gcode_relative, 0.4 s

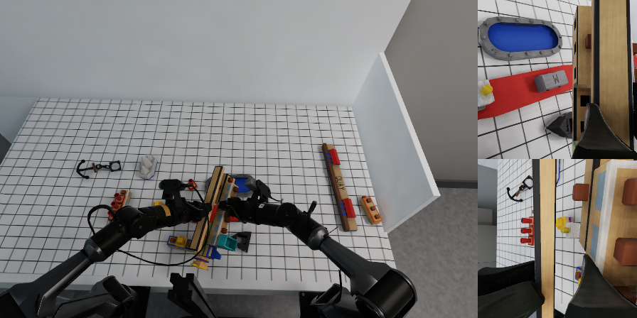R 243 1 191, 37 75 -54, -2 -58 -82, 31. L 228 64 222, 48 -63 -61, -28 -77 57, 31. Camera -101 -35 988, 54 0 -84, 3 -100 2

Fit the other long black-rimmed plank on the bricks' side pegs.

T1 G91 G1 X0.0 Y0.0 Z0.0 A0.0 B0.0 C0.0 S18.8
T2 G91 G1 X-3.8 Y-1.1 Z-9.7 A1.1 B1.4 C-0.4 S18.1
